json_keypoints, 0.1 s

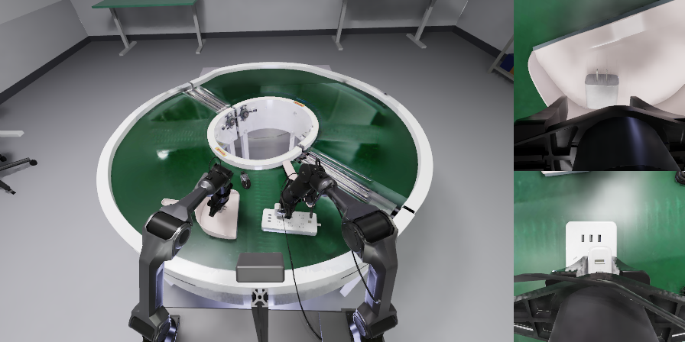R 373 -82 88, 6 40 -91, 99 -13 0, 28. L 430 161 71, 19 30 -94, -93 35 -8, 72. Camera -126 -11 837, 68 2 -73, -1 -100 -3
{"right": {"points": [365.6, -130.3, 197.8, 348.8, -78.7, 88.1, 396.3, -85.1, 88.3]}, "left": {"points": [407.0, 125.3, 183.2, 386.5, 177.3, 67.5, 472.6, 145.1, 74.5]}}

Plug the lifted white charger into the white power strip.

{"right": {"points": [367.8, -133.5, 193.0, 362.9, -84.5, 83.1, 382.7, -87.2, 82.9]}, "left": {"points": [406.9, 125.3, 183.2, 386.0, 177.5, 67.4, 473.0, 145.0, 74.5]}}
